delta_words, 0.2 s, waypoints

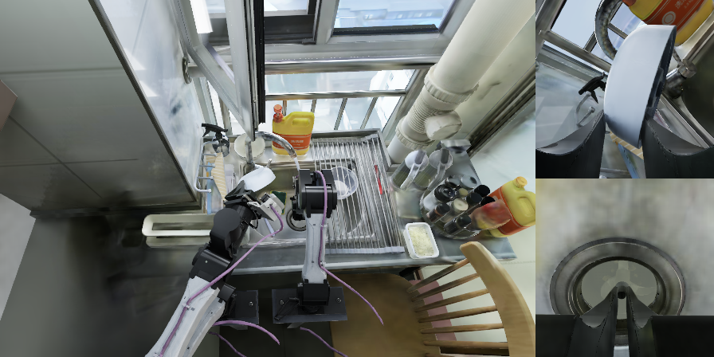R 133 1173 482, 2 93 36, 100 -3 4, 7. L -62 718 384, 34 12 93, 60 74 -31, 29. Camera 982, 0 87 50, 100 0 0

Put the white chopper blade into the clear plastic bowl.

R up 13 away 1 tipaway 0 close 7 L tipaway 0 close 11
